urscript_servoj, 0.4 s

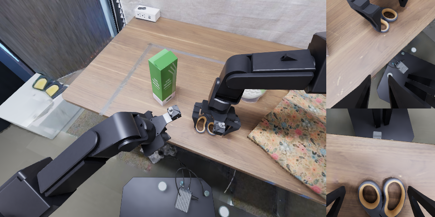R joints -70 32 102 -100 20 72 -20, 410 -137 31, -35 9 -93, 29 96 -1, 99. L joints 8 -25 -43 124 30 -12 -75, 368 20 84, 24 -53 -81, -91 -41 0, 27. Torso joints 20. Base. Camera 215 26 510, 50 0 -87, 0 -100 0
servoj([-1.2201, 0.5528, 1.7880, -1.7407, 0.3544, 1.2527, -0.3446]) # right
rq_move(2) # right
servoj([0.1412, -0.4437, -0.7543, 2.1640, 0.5189, -0.2017, -1.3036]) # left
rq_move(186) # left
set_torso([0.020])
set_base([0.000, 0.000, 0.0000])

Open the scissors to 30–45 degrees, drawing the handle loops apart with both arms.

servoj([-1.1687, 0.6629, 1.7147, -1.7373, 0.1019, 1.2258, -0.1565]) # right
rq_move(185) # right
servoj([0.1605, -0.2786, -0.8356, 2.0838, 0.2967, 0.0349, -1.3707]) # left
rq_move(184) # left
